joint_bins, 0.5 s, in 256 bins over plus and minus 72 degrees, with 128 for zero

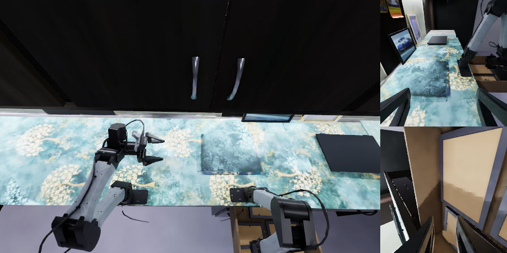R joints 174 110 34 -20 -53 -8, -224 -420 157, -3 -80 -60, 1 60 -80, 29. L joints -9 46 38 -31 79 38, 143 121 452, -1 -99 -12, -100 1 0, 79. Camera -158 13 1112, 53 -3 -85, -2 -100 2

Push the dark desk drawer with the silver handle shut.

128 128 128 128 128 128 78 128 128 128 128 128 128 209
